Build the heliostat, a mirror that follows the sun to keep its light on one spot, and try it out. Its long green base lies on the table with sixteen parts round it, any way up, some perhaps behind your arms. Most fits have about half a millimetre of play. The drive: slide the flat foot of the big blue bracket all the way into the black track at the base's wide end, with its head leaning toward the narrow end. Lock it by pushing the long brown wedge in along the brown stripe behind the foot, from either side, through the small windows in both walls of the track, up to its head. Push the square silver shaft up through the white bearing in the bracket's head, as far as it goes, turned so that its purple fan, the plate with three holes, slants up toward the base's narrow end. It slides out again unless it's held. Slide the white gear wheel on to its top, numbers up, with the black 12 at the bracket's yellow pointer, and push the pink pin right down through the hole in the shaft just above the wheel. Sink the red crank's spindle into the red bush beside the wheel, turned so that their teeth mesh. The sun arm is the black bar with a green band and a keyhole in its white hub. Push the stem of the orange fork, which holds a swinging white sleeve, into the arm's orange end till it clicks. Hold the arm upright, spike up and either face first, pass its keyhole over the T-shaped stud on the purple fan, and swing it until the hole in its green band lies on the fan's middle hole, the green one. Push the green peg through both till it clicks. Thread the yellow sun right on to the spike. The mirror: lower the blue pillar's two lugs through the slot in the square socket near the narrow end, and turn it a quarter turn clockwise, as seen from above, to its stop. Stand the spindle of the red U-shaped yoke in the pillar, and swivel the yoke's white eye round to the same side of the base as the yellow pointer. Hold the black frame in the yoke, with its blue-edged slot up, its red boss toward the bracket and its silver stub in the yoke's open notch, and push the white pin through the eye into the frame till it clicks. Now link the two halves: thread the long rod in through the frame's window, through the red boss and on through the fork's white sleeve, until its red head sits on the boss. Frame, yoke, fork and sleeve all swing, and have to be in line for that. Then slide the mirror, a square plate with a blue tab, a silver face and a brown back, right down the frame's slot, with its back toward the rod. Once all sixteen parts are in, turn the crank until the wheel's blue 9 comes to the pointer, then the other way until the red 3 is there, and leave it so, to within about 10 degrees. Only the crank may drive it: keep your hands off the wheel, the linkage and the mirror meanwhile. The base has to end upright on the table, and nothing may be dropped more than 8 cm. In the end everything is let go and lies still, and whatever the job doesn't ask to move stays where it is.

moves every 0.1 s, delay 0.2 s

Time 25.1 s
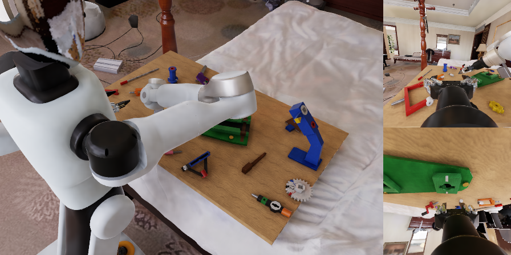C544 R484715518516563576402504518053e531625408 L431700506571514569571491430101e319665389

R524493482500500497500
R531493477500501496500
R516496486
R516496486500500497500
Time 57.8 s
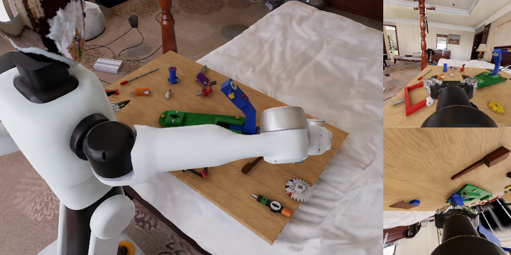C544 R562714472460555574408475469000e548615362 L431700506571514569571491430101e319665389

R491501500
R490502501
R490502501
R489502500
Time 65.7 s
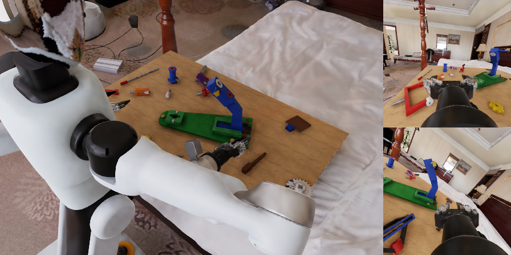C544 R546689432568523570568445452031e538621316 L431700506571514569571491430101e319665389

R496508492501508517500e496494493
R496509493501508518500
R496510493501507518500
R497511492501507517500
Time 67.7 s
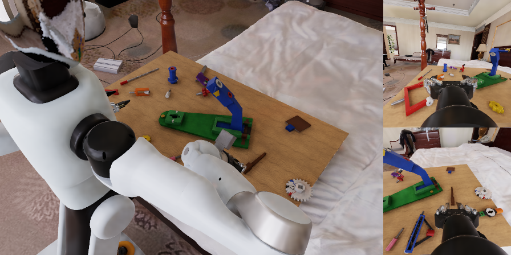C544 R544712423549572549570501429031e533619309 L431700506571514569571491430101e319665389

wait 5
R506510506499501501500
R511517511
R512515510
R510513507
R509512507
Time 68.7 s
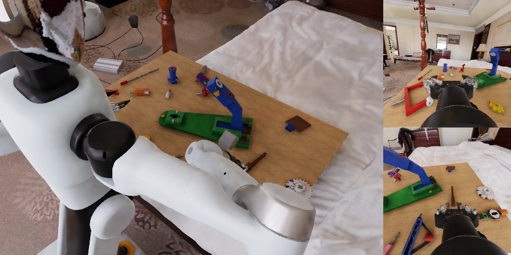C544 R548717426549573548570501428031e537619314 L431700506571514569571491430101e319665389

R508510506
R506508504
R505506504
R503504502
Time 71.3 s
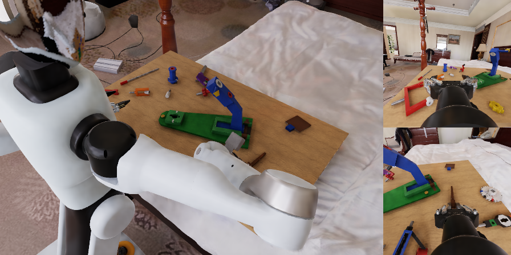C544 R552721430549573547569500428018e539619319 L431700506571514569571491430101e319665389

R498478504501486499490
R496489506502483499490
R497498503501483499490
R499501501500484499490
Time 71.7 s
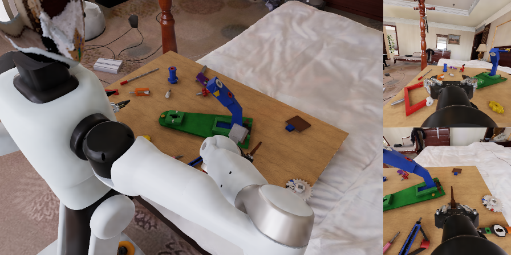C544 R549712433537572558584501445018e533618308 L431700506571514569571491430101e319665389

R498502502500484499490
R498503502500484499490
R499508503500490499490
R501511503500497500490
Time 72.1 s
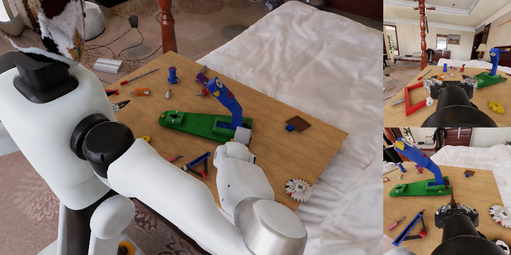C544 R546713434522572566595500469018e530618304 L431700506571514569571491430101e319665389

R496511504500498500490
R497509503500498500490
R498508502500498500490
R499507502
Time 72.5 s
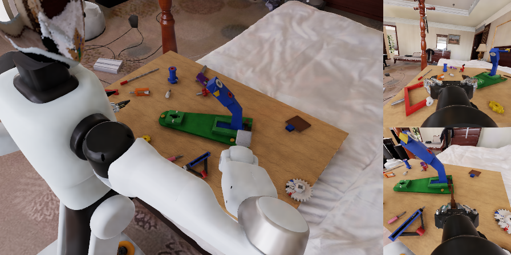C544 R545717436519571567596500473018e531618305 L431700506571514569571491430101e319665389

R498507503500498500490
R498507503
R499505501
R500503500
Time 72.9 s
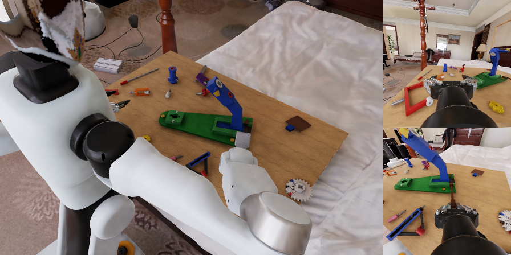C544 R544719437517571568597500475018e533618307 L431700506571514569571491430101e319665389

hold
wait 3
R501500503
R502500506
R502500507
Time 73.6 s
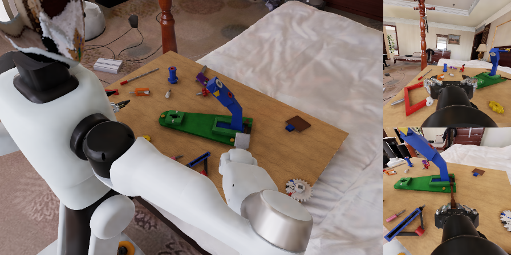C544 R544720438518571568597500475018e534618309 L431700506571514569571491430101e319665389

R503500507
R503500507
R502500507
R502500507
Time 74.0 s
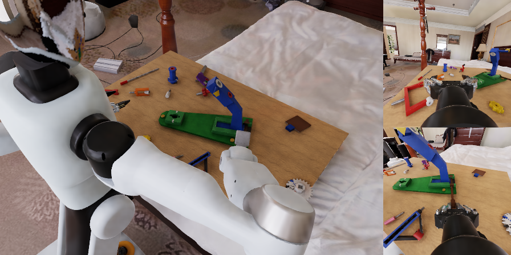C544 R545720440517571568597500475018e535618312 L431700506571514569571491430101e319665389

R500500500
R500500500
hold
hold
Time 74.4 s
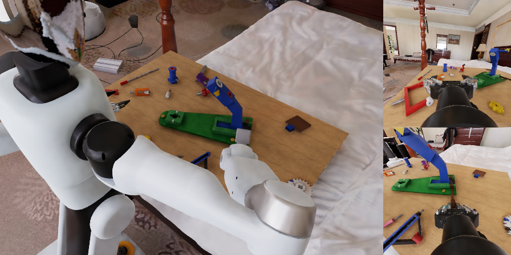C544 R546720441518571568597500475018e536617313 L431700506571514569571491430101e319665389

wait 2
R500500503
R501500506
R500500500
R500500500
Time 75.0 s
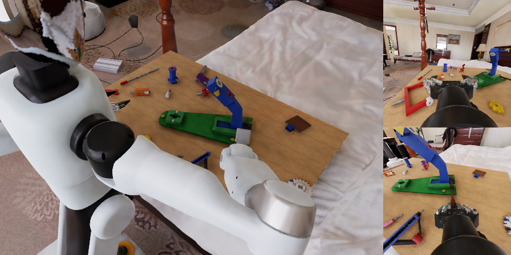C544 R546720442518571568597500475018e536617314 L431700506571514569571491430101e319665389

hold
hold
hold
hold
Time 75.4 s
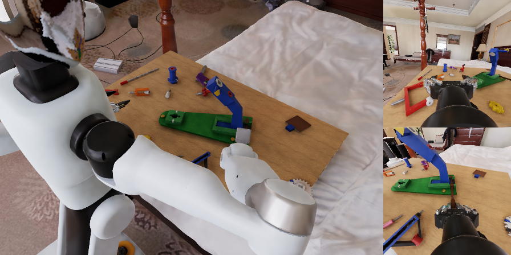C544 R546720442518571568597500475018e537617314 L431700506571514569571491430101e319665389

R501500503
R501500506
R500500500
R500500500
hold
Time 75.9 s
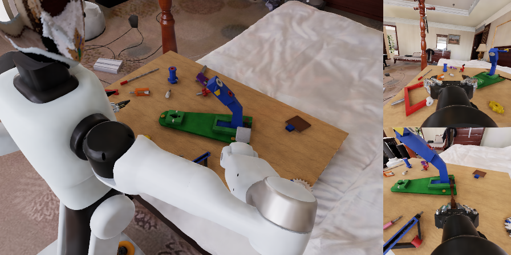C544 R546720443518571568597500475018e537617315 L431700506571514569571491430101e319665389

hold
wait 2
R501500503
R501500506
R500500500
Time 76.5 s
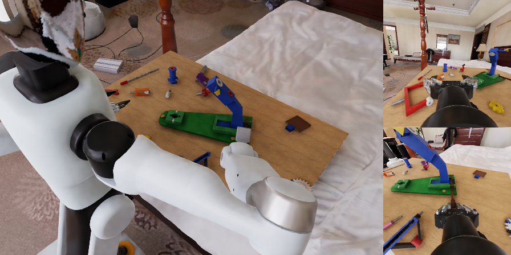C544 R546720444518571568597500475018e537617315 L431700506571514569571491430101e319665389

R500500500
hold
hold
hold
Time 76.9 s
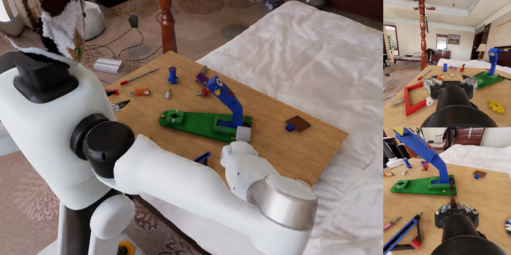C544 R546720444518571568597500475018e538617316 L431700506571514569571491430101e319665389

hold
R501500503
R501500506
R500500500
R500500500
hold
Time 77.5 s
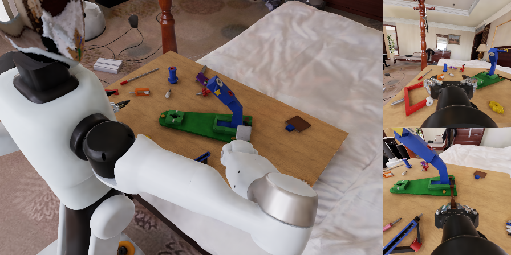C544 R546720445518571568597500475018e538617317 L431700506571514569571491430101e319665389

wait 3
R499500497
R499500494
R498500492
R498500495
R498500498
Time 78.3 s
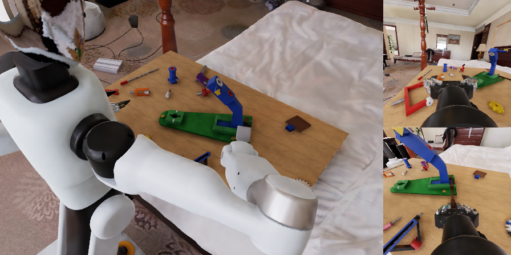C544 R546720444518571568597500475018e538617316 L431700506571514569571491430101e319665389

hold
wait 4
R503500502500498500490
R505500503500496500490
R506500503
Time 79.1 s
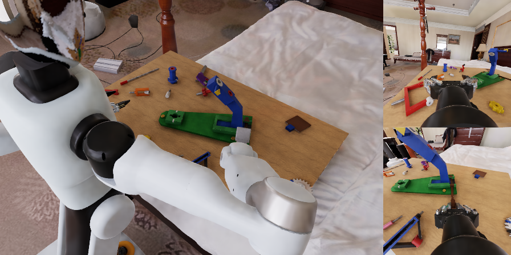C544 R546720443517571568597500476018e537617315 L431700506571514569571491430101e319665389

R504500504
R503500506
R503500507
R504500508
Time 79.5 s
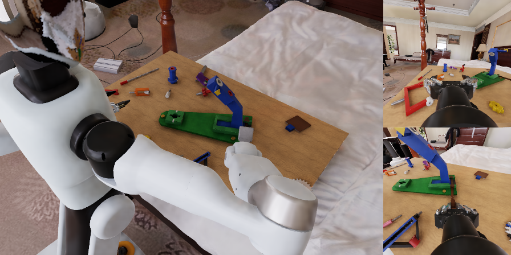C544 R547720445515571569598500479018e538617316 L431700506571514569571491430101e319665389

R500500500
R500500500
hold
hold
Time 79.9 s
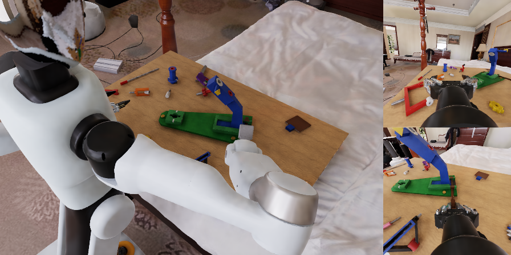C544 R547720446515571568598500479018e539617318 L431700506571514569571491430101e319665389

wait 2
R501500504
R502500506
R500500500
R500500500
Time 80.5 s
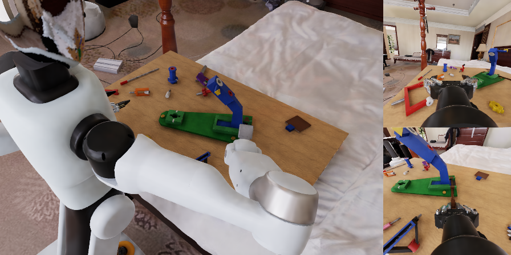C544 R547720447515571568598500478018e539617318 L431700506571514569571491430101e319665389

hold
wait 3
R501500503
R501500506
R500500500
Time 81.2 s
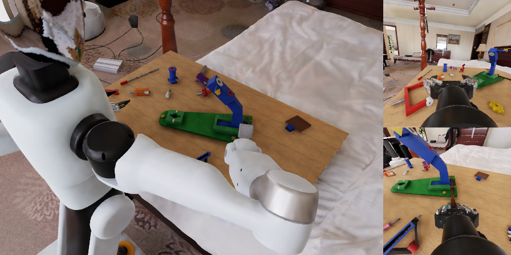C544 R547720447515571568598500478018e539617319 L431700506571514569571491430101e319665389

R500500500
hold
hold
hold
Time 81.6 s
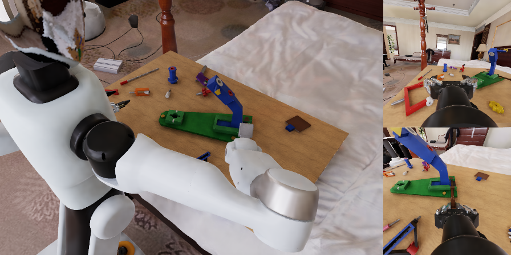C544 R547720448515571568598500478018e540617320 L431700506571514569571491430101e319665389

hold
R500500503
R501500506
R502500507
R500500500
R500500500
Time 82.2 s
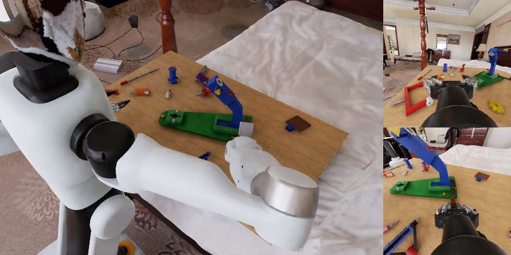C544 R548720450515571568598500478018e540617321 L431700506571514569571491430101e319665389

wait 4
R501500503
R501500506
R501500504
R501500504
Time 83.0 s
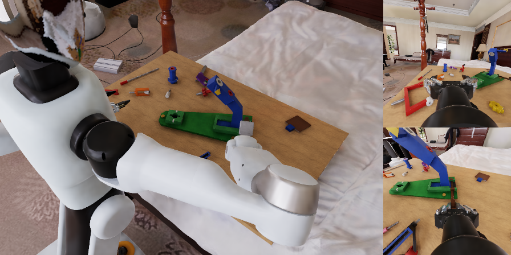C544 R548720451515571568598500478018e541617322 L431700506571514569571491430101e319665389

R501499506
R501499504
R501499505
R501499507
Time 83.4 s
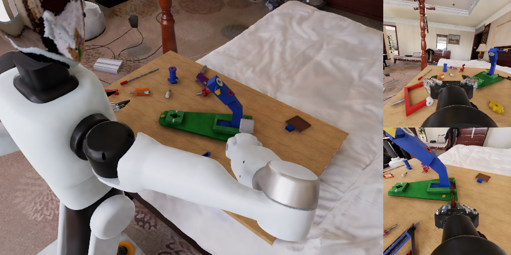C544 R549720453515571568598500478018e542617324 L431700506571514569571491430101e319665389

R501499505
R501499504
R501499506
R500499505
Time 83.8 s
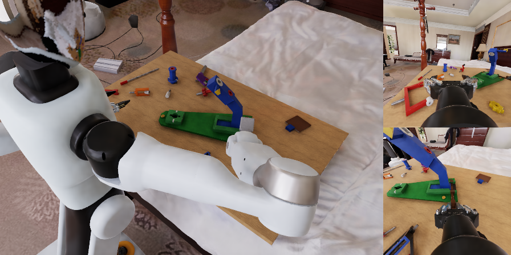C544 R549720454515571568598500478018e542616326 L431700506571514569571491430101e319665389

R501499505
R501499507
R500499505
R500499505
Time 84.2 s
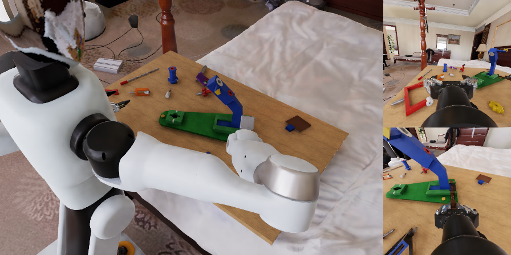C544 R550720457515571568598500478018e543616328 L431700506571514569571491430101e319665389

R501499507
R500499505
R500499505
R500499507
